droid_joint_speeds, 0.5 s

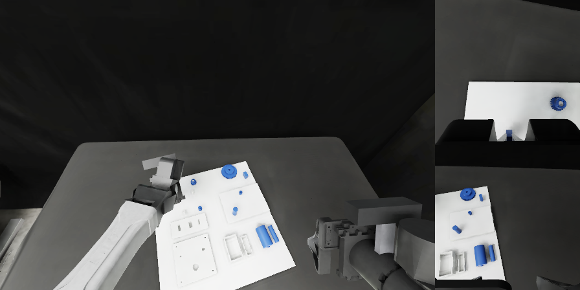R joints 0 73 71 -41 0 -1, 338 -250 214, 73 0 -68, 1 -100 1, 73. L joints -17 133 111 -34 -19 -25, 536 125 44, 59 15 -79, 24 -97 0, 6. Camera 269 -7 642, 63 -4 -77, -6 -100 1

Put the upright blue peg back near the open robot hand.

[0.00, 0.00, 0.00, 0.00, 0.00, 0.00, 0.02, 0.00, 0.03, 0.01, 0.02, 0.00, 0.01, 1.00]
